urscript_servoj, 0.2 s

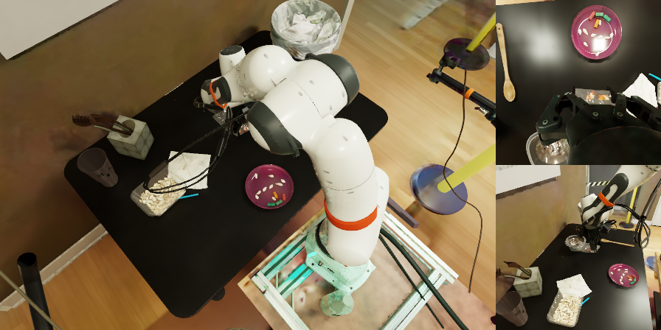R joints 26 26 -34 -123 18 129 -18, 493 -65 135, -26 2 -97, 4 100 1, 76. Camera -17 362 1152, 35 -30 -89, -64 -77 0
servoj([0.4565, 0.4511, -0.5917, -2.1480, 0.3114, 2.2597, -0.3181])
rq_move(36)

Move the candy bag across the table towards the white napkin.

servoj([0.4543, 0.5481, -0.5279, -2.0626, 0.3454, 2.2860, -0.2814])
rq_move(82)
